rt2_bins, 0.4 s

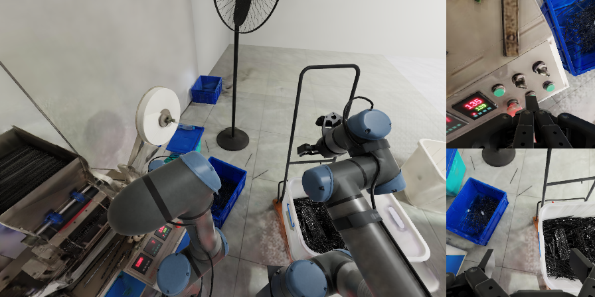R 376 -281 1113, 48 0 -88, -1 -100 -1, 88. L 370 359 706, 0 0 -100, 65 -76 0, 0. Camera -118 43 1648, 69 4 -72, 5 -100 -1

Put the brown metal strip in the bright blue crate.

0 128 128 128 128 128 128 0 142 147 123 128 128 128 135
